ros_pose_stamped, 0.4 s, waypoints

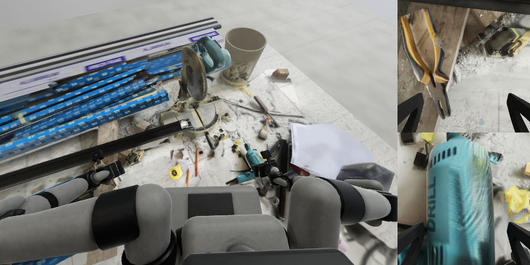R 326 -317 54, 55 14 -82, 27 -96 1, 87. L 271 478 164, 38 19 -91, 44 -90 0, 88. Camera 57 79 946, 48 -4 -88, -2 -100 3
right_pose: {position: {x: 0.3263, y: -0.3171, z: 0.0536}, orientation: {x: -0.946, y: -0.130, z: -0.296, w: 0.034}}
right_gripper: {position: 0.0872}
left_pose: {position: {x: 0.2715, y: 0.4781, z: 0.1635}, orientation: {x: -0.951, y: -0.223, z: -0.210, w: 0.049}}
left_gripper: {position: 0.0885}

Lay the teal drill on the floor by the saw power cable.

right_pose: {position: {x: 0.3290, y: -0.3118, z: 0.0467}, orientation: {x: -0.944, y: -0.134, z: -0.298, w: 0.044}}
right_gripper: {position: 0.0345}
left_pose: {position: {x: 0.2716, y: 0.4783, z: 0.1636}, orientation: {x: -0.951, y: -0.223, z: -0.210, w: 0.049}}
left_gripper: {position: 0.0898}
